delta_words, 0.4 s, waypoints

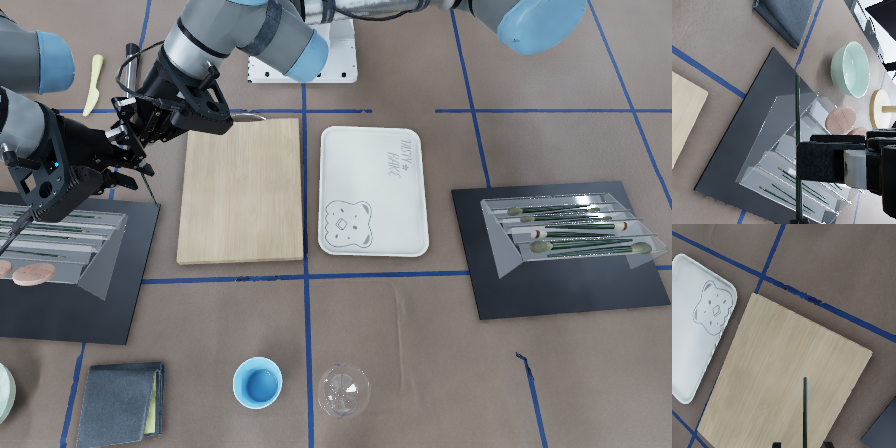R -263 578 330, 37 90 22, -78 43 -46, 32. L -280 587 384, -60 72 -35, -62 -70 -36, 4. Camera 808, 5 91 41, 100 -6 0

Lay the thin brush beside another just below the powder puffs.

R open 1 L right 3 down 1 near 2 tipaway 0 close 4
